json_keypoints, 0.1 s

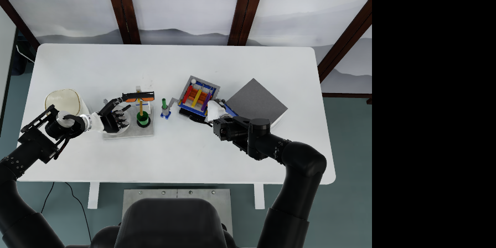R 495 -210 110, 6 -53 -85, 43 78 -45, 22, tips -55 126 176, -62 174 194, -61 125 142, -81 131 131, -100 135 121. L 516 154 190, 81 -59 -1, -1 0 -100, 57, tips 44 100 194, 50 181 207, 49 121 147, 71 121 140, 92 120 134. Camera 59 -41 1165, 36 -1 -93, 0 -100 1
{"right": {"points": [487.8, -146.7, 212.1, 486.0, -226.2, 119.8, 504.2, -193.4, 100.8], "thumb": [-54.7, 126.4, 175.7], "index": [-62.5, 173.6, 193.6], "middle": [-60.6, 125.3, 141.7], "ring": [-80.6, 130.7, 131.3], "little": [-100.4, 135.3, 121.4]}, "left": {"points": [418.9, 224.9, 190.2, 515.6, 154.1, 151.3, 516.0, 154.0, 227.9], "thumb": [43.5, 99.6, 194.4], "index": [49.9, 181.4, 206.5], "middle": [48.6, 120.5, 146.9], "ring": [70.6, 121.0, 139.8], "little": [92.1, 120.3, 134.1]}}

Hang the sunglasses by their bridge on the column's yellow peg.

{"right": {"points": [487.9, -146.7, 212.1, 485.2, -227.7, 120.7, 505.0, -192.0, 100.0], "thumb": [-54.7, 126.5, 175.7], "index": [-62.5, 173.0, 193.6], "middle": [-60.5, 125.3, 141.7]}, "left": {"points": [410.2, 232.3, 190.4, 506.8, 161.6, 147.9, 507.4, 161.4, 231.2], "thumb": [43.6, 100.4, 194.4], "index": [49.9, 181.3, 206.5]}}
